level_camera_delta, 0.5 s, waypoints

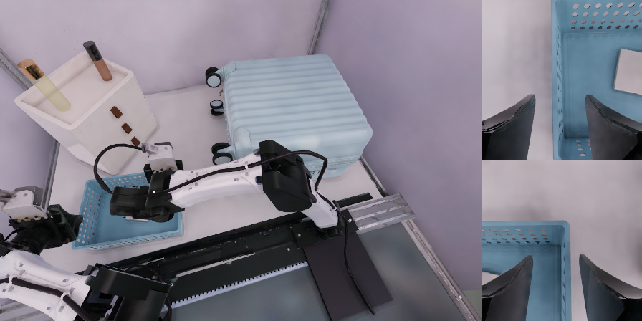R -204 593 316, -17 45 88, 98 3 18, 44. L -455 581 183, -12 51 85, 99 -1 15, 46. Camera 720, 0 85 53, 100 0 0

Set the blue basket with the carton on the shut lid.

R506550509504502501501 L500561500505501495499
